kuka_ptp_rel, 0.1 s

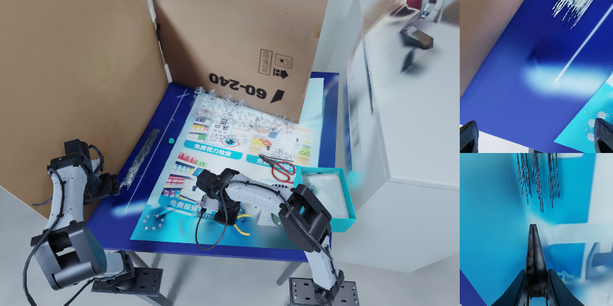R joints 56 118 89 -65 0 -19, 207 -1 43, -4 -6 -100, 97 -25 -2, 15. L joints 24 76 63 -68 0 0, 225 413 135, 14 7 -99, 41 -91 0, 84. Camera -154 -13 972, 57 2 -82, 6 -100 1

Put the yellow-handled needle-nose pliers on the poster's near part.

R: PTP_REL {A1 0.89, A2 0.48, A3 -1.82, A4 2.31, A5 -0.02, A6 0.82}
R: GRIP(9.2)
L: GRIP(84.4)
